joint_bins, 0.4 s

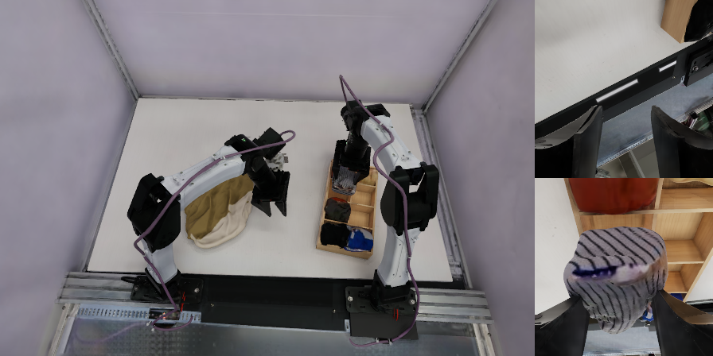R joints 13 115 102 -77 0 24, 336 -209 121, -1 0 -100, -18 -98 1, 51. L joints -42 104 88 -60 23 -36, 213 -2 145, -8 -43 -90, -13 -89 44, 40. Camera -168 7 973, 50 3 -87, 5 -100 0

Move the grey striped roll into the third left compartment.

128 129 121 136 128 128 28 128 128 128 128 128 128 118
